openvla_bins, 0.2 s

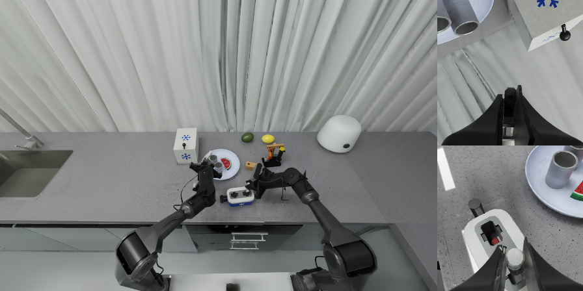R 135 177 765, -64 28 71, 39 -68 62, 13. L -59 73 789, -8 -46 88, -89 -37 -27, 9. Camera 822, -2 -68 -73

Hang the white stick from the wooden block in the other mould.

128 131 132 129 129 126 0 128 128 128 128 128 128 0
